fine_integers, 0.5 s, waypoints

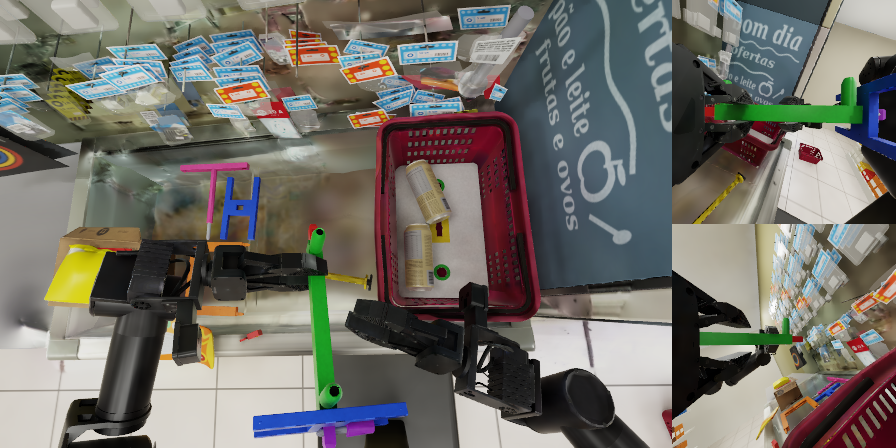R 284 33 344, 36 91 19, -35 32 -88, 46. L 350 94 338, 2 -94 -34, -38 31 -87, 29. Camera 296 -6 882, 24 12 -96, -1 -99 -13
28389,3307,34354,-12653,5582,679,4628,34981,9379,33762,4908,-23635,16645,2868

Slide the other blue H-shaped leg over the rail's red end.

30175,9278,35959,-12741,5369,656,4709,35471,9391,33974,4612,-24027,16820,0
